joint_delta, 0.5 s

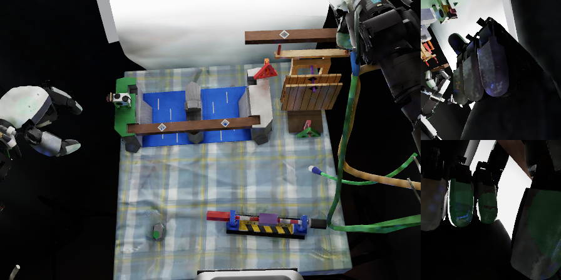R joints 8 -83 113 -20 -33 -62, 654 -216 220, 1 38 -93, -100 1 -1, 21, tips 51 100 66, 57 56 71, 29 84 -6, 46 77 -14, 60 74 -27. L joints 34 -38 76 30 -22 -5, 488 322 167, 6 -75 -66, 100 1 8, 56, tips 22 -112 81, 27 -33 87, 19 -76 9, 36 -75 -1, 51 -74 -12. Camera 165 -7 924, 36 6 -93, 1 -100 -6

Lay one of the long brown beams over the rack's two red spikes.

R477501498513519501479t500500500 L500500500500500500504t500501500i500500500
